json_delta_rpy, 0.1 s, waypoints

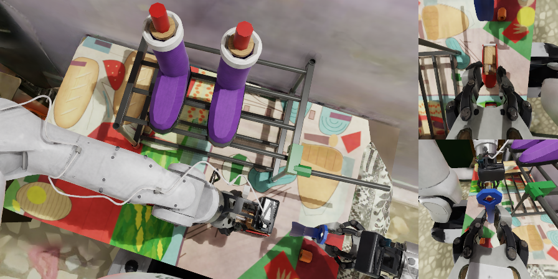R 254 -223 244, 1 94 -33, 100 -3 -4, 17. L 245 -85 132, 1 -59 -81, -100 -1 0, 29. Camera 221 -5 960, 21 7 -98, 30 -95 0

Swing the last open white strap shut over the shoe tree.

{"right": {"position": {"x": 22.9, "y": -30.5, "z": -4.3}, "rotation": {"roll": 0.2, "pitch": 1.0, "yaw": 0.5}, "grip": 0.00}, "left": {"position": {"x": 15.4, "y": 6.4, "z": 7.9}, "rotation": {"roll": 4.0, "pitch": -2.3, "yaw": -0.1}, "grip": 0.27}}
